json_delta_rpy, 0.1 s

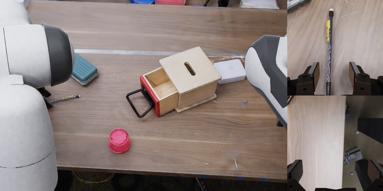R 330 -255 311, 0 -2 -100, -100 -1 0, 85. L 521 384 35, 14 -41 -90, -95 -32 -1, 40. Camera -213 36 1086, 59 3 -81, 5 -100 0

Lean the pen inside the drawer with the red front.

{"left": {"position": {"x": 0.4, "y": 0.4, "z": -1.7}}}
